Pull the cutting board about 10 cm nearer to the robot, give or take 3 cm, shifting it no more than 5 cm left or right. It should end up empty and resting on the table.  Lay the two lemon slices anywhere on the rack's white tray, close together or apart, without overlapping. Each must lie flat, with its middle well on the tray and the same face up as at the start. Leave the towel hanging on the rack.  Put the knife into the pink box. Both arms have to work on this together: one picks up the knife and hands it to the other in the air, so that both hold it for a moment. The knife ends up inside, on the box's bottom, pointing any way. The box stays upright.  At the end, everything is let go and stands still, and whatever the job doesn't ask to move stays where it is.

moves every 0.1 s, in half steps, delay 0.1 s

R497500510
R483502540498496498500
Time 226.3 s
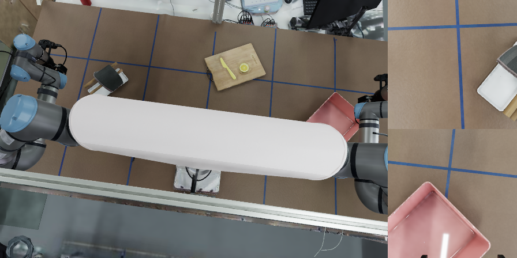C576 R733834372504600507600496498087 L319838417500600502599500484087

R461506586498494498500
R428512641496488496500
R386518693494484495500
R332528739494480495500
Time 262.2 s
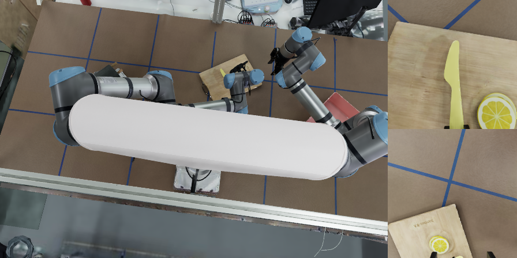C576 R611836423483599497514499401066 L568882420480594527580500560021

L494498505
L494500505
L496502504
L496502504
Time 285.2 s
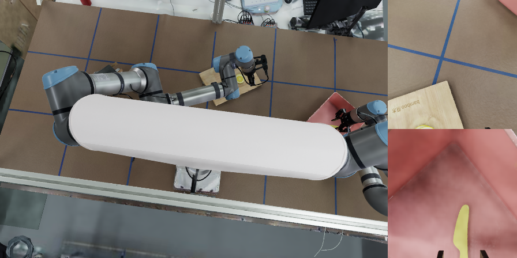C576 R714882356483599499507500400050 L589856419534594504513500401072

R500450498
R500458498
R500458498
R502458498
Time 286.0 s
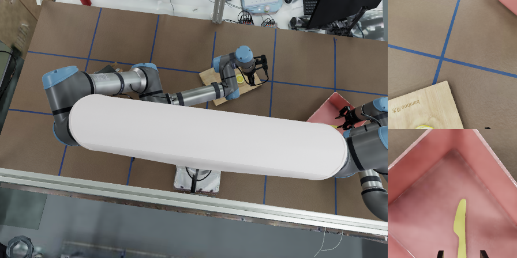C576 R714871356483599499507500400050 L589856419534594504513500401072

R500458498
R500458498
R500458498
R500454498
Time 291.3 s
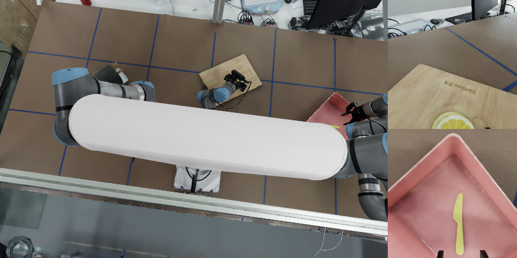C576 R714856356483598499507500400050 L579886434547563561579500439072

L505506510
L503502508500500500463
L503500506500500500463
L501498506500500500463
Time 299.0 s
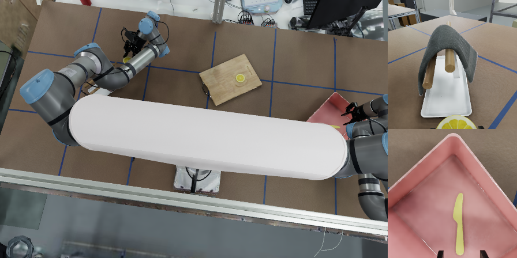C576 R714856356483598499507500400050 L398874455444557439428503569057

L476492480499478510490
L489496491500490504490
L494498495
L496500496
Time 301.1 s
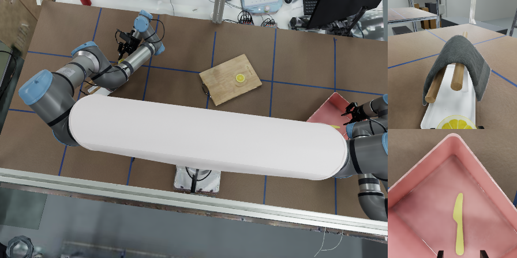C576 R714856356483598499507500400050 L395874453448555434422500562057

L481526471
L481530468
L479532466
L479532466
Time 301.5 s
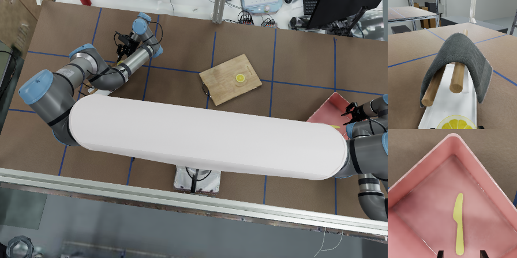C576 R714856356483598499507500400050 L393876450448555434422500562057

L481528471
L481528471
L481528469
L481530468500498500490
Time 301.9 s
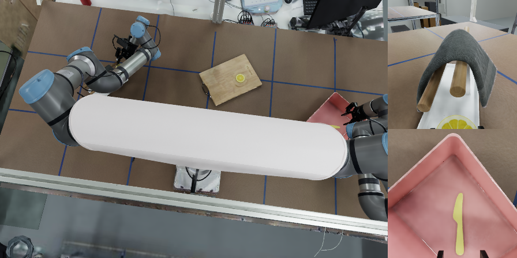C576 R714856356483598499507500400050 L390880446448555434421500562057

L479530466
L479532466
L479532466
L481530469
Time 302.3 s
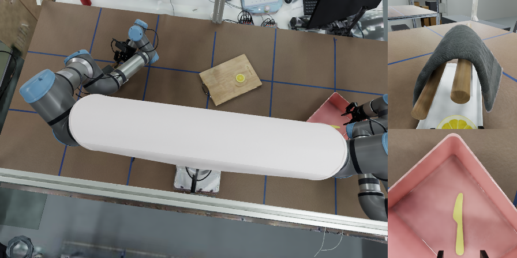C576 R714856356483598499507500400050 L387883443449555434421500561057

L481530469
L481530469
L481528469
L484526473
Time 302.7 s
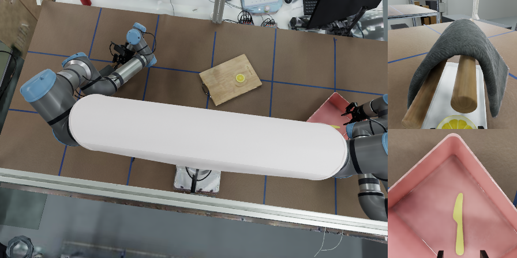C576 R714856356483598499507500400050 L385886439449555434421500561057

L488524477
L492520483
L497514488
L499510492498500500514
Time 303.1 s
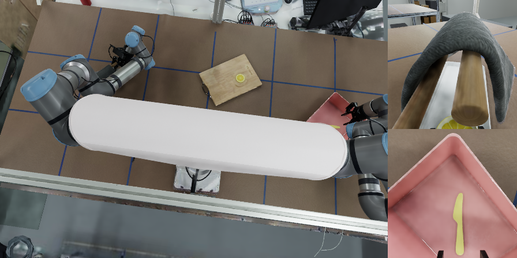C576 R714856356483598499507500400050 L383889437449555434421500561057

L502506496498500500511
L502504496498500500511
L502502498498500500511
L504502498500500500507
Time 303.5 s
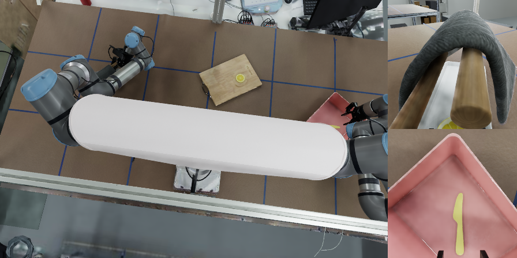C576 R714856356483598499507500400050 L382889437449555434421500561068

L504502498
L504502498
L504502498
L502502498
L502502498
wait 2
L504490504
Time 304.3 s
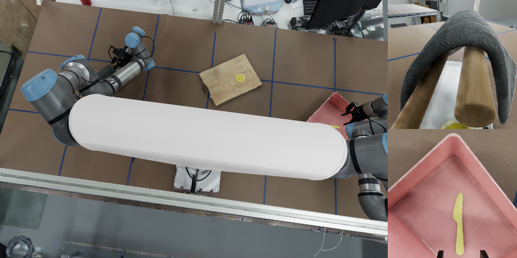C576 R714856356483598499507500400050 L383889436449555434421500561068

L509480509
L509476511
L514472519
L516470527
L521470532
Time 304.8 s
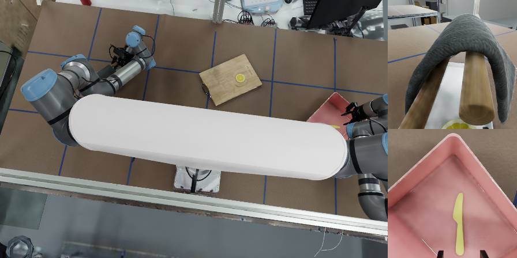C576 R714856356483598499507500400050 L384887438449554434421500561068

L523470534
L519476531
L519476531
L519474532
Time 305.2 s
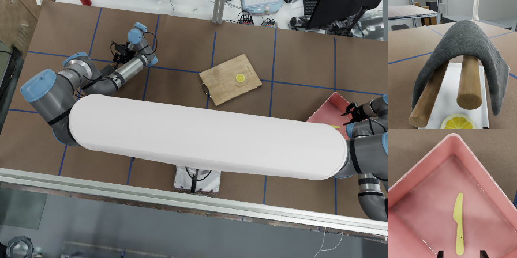C576 R714856356483598499507500400050 L387884441449554434421500561068

L521474534
L523472536
L523472536
L521472536
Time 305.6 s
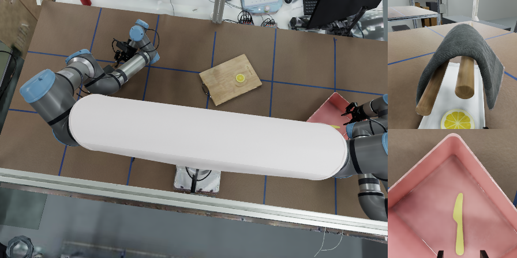C576 R714856356483598499507500400050 L390882444449554434421500561068

L521474534
L517478529
L514472527
L514468525
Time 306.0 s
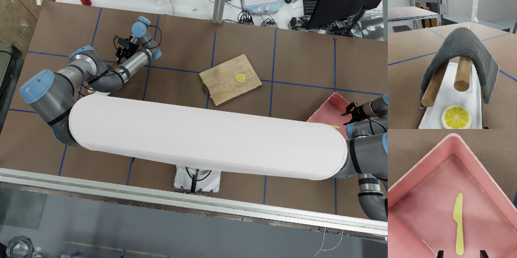C576 R714856356483598499507500400050 L392879448449554434421500561068

L514462525
L514456525
L514454525
L514452525
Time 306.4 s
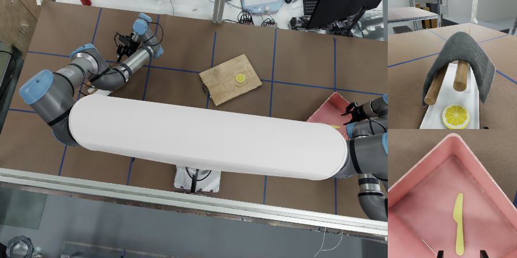C576 R714856356483598499507500400050 L394875450449554434421500561068

L512460521
L508470517
L503480512
L501488508
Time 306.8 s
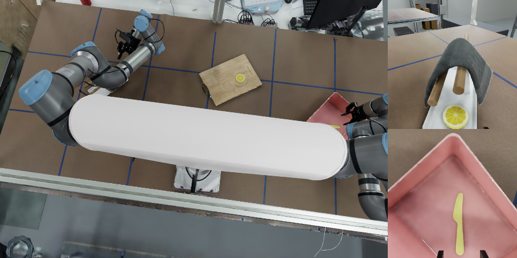C576 R714856356483598499507500400050 L396871452449554434421500561068

L499492506
L498494504
L498494504
L498494504
L498494504
L498494504
L498494504
L498496504
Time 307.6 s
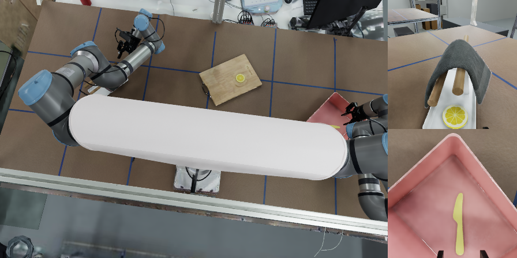C576 R714856356483598499507500400050 L396871453449554434421500561068

hold
hold
hold
hold
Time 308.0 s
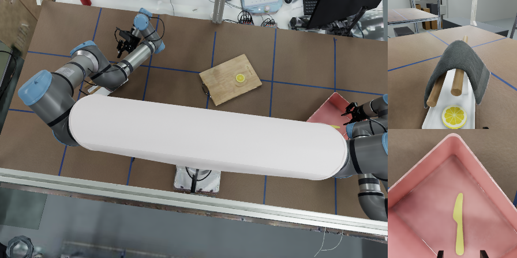C576 R714856356483598499507500400050 L396870453449555434421500561068

hold
L518508504499510494500
L572524520498536480500
L654546537494576458500
L759566548491620437500
L732558540491606445500
L814560533490634433500
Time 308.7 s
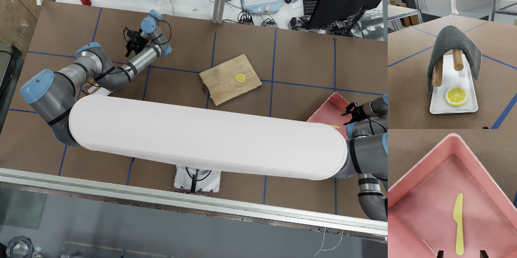C576 R714856356483598499507500400050 L414876458440563451446514583068

L745542519494602448500
L823538502493626438500
L754524494494596454500
L825514472495618444500
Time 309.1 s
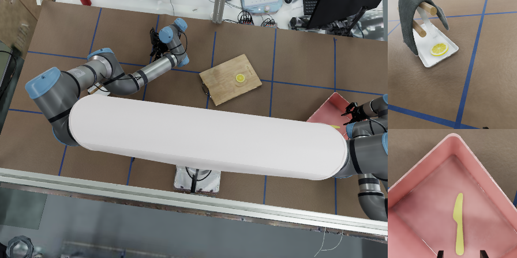C576 R714856356483598499507500400050 L448881461440577478495524597068

L752506470498590458500
L801492450500606452500
L729490456501580464500
L744480443501584464500
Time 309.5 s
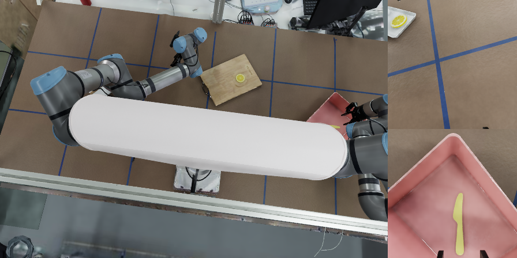C576 R714856356483598499507500400050 L480881458451587500539522590068

L708476444501570470500
L655480455502550478500
L602486467501532486500
L558492479501518492500
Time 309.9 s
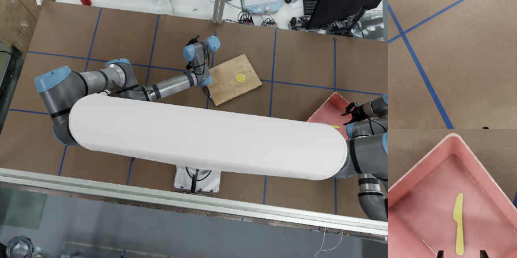C576 R714856356483598499507500400050 L502879452463592512563515576068

L529496485500510496500
L515500491
L509500493
L507502493
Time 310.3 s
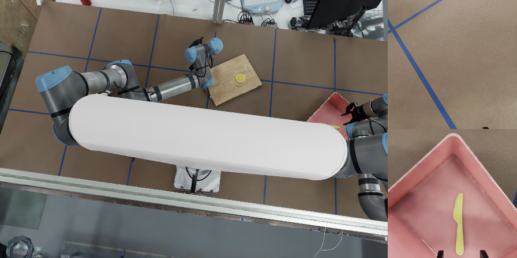C576 R714856356483598499507500400050 L506878451465593513566514574068

L505502494
L505502494
L503502494
L503502494
L503502494
L504502496
L504500496
L504500496
L504500496
L504500496
L504500496
L502500496
hold
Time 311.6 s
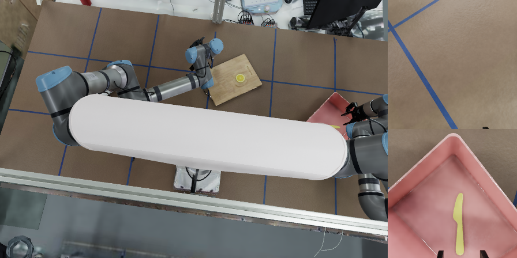C576 R714856356483598499507500400050 L506879451465593513566514574068

hold
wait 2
L502504502502502500500
L516510503502514498500
L540516503503530494500
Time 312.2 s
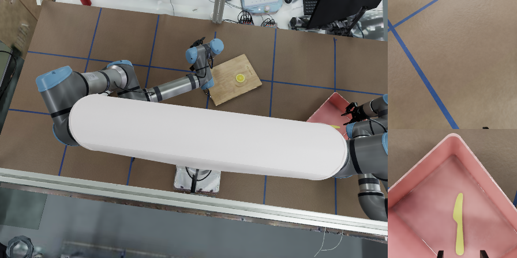C576 R714856356483598499507500400050 L507878451466593514567514573068

L568524500505550490500
L596532498507568487500
L622534493511586485500
L647534485515600485500
